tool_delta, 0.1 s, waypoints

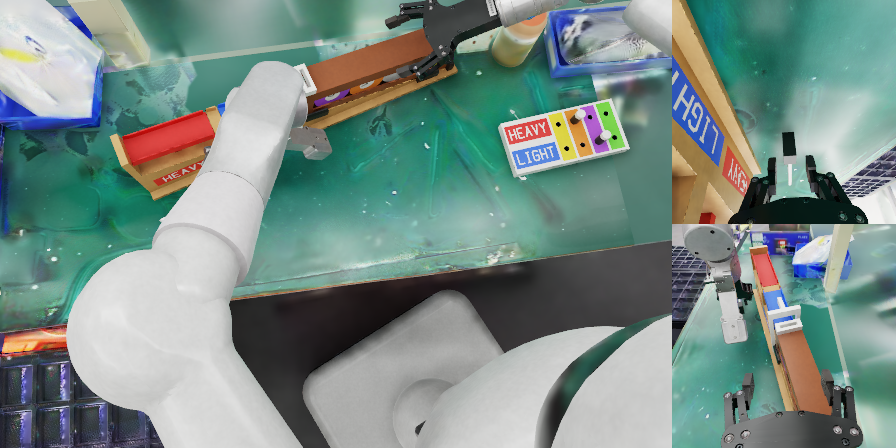R 93 754 431, -89 42 -17, -19 0 98, 70. L -189 899 254, -41 90 -17, 38 0 -92, 30. Camera 948, 0 97 22, 100 0 0

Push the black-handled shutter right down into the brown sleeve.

R501500499499499501501 L504499512501500501499
